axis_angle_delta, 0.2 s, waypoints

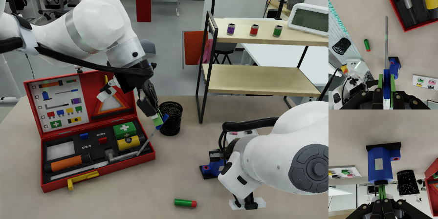R 355 -160 93, 70 12 -70, -16 99 1, 0. L 396 16 177, -33 -43 -84, 94 -16 -29, 12. Camera -83 26 582, 79 -4 -61, -2 -100 3

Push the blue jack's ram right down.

right position: -0.2 -0.1 0.4; rotation: -0.65 0.76 0.00 0.6; gripper: 4.0
left position: -0.5 2.4 -1.2; rotation: 0.99 0.06 0.15 9.6; gripper: 0.0
